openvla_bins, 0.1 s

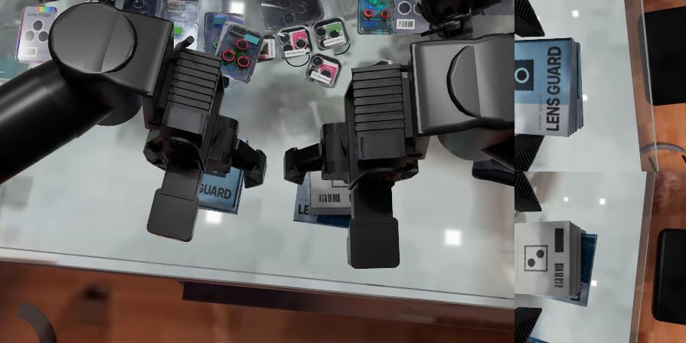R 110 6 770, 0 19 98, -100 1 0, 103. L -66 5 821, 0 29 96, -98 -20 6, 103. Camera 792, 0 -30 -95

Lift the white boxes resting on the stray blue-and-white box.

128 129 131 125 128 128 255 128 128 128 128 128 128 255
